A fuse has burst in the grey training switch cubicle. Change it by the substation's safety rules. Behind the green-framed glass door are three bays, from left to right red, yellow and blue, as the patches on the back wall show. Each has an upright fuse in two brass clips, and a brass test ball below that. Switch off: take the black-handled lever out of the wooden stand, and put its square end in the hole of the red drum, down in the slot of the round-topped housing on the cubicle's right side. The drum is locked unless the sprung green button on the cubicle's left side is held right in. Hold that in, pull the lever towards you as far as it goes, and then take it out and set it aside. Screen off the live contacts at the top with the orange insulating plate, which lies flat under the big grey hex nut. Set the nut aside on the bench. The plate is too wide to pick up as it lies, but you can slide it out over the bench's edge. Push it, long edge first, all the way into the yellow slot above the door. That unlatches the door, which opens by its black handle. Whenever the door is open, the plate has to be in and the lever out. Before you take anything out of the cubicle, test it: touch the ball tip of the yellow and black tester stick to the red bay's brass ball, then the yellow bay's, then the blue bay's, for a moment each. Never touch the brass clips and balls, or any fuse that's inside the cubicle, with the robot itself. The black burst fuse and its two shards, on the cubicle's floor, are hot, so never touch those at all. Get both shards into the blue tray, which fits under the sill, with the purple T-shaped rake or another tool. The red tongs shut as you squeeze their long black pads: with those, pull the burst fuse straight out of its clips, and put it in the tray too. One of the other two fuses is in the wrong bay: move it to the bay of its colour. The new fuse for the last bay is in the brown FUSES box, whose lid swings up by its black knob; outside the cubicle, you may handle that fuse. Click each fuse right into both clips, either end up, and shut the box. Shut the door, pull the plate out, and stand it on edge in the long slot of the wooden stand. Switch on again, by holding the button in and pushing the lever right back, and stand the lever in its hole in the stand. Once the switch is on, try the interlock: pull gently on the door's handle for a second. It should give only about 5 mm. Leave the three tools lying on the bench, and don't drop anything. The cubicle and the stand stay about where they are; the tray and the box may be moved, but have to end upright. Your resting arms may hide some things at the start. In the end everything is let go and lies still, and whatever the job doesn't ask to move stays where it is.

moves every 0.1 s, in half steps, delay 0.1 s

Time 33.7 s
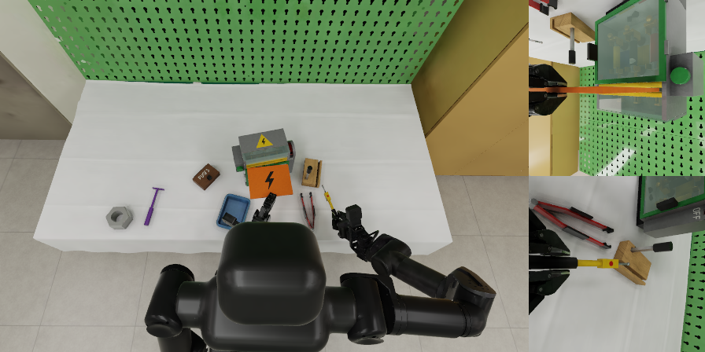C565 R577796345478564573595499530016e632707251 L512763354543500590500400500006e443762230

L501502510e474510531
L499504514e465510539
L502500511
L498500510
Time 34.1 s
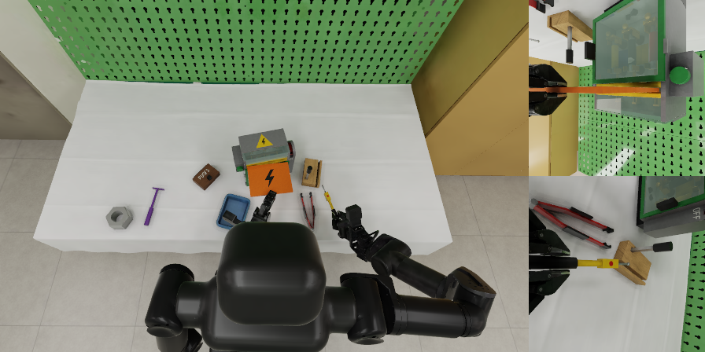C565 R577796345478564573595499530016e632707251 L512764356543500590500400500006e439763235

L494500511e470506532
L494500511e464504538
L498500510501500501495
L496500514
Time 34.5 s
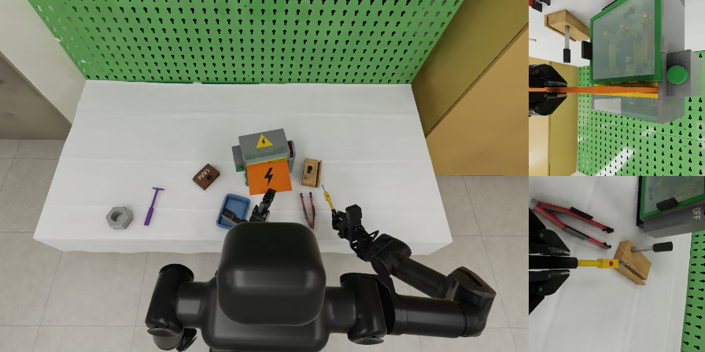C565 R577796345478564573595499530016e632707251 L511764358543500590500400500006e435764240

L497500511
L497500511500496500495e486504529
L498500515e487504533
L499500514501496501495
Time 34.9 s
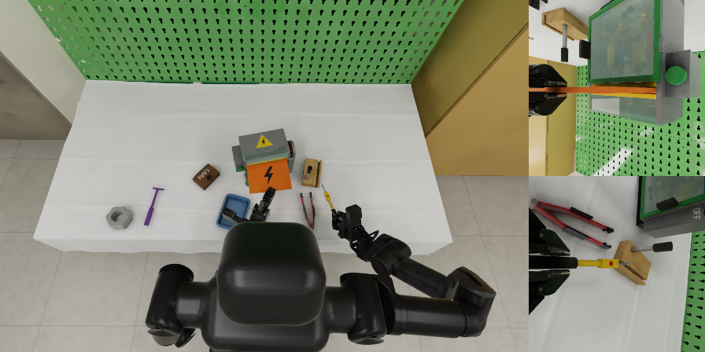C565 R577796345478564573595499530016e632707251 L511764359542500591499400500006e434764243

L499500514
L501500516500494500495e499504525
L499500514e494502529
L500498508
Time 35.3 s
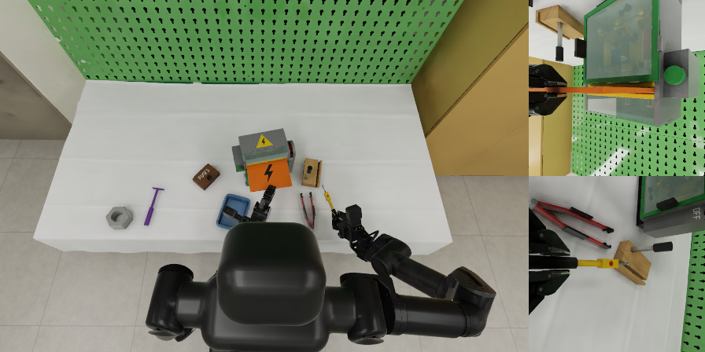C565 R577796345478564573595499530016e632707251 L511764362539500592499400500006e433765247

L498500504
hold
hold
L498500513501498501495
L499500523501496501495
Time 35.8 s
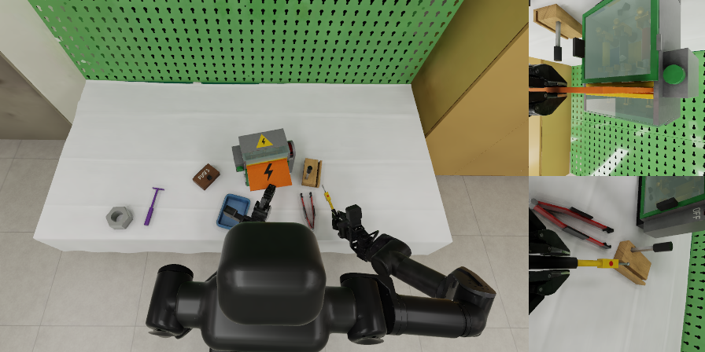C565 R577796345478564573595499530016e632707251 L511764363539500592500400500006e433765249

L500498530501494501495
L500498530500494500495e507502534
L498500531500494500495e499502541
L500498533
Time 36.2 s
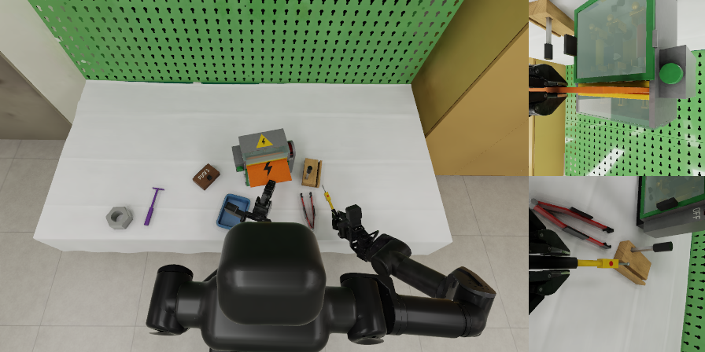C565 R577796345478564573595499530016e632707251 L511764368535500594500400500006e435766253

L497498535501496501495
L495498537
L492500536e495498539
L492498536e488496543
